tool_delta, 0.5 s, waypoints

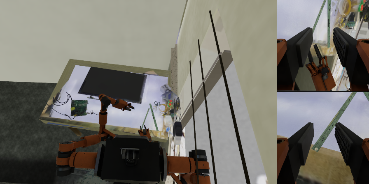R 42 1373 506, -14 56 82, 99 0 17, 32. L -59 1190 605, 62 78 11, 77 -63 12, 31. Camera 1408, 0 84 55, 100 0 0

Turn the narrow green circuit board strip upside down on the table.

R496495506502497498502 L500500500501500500501
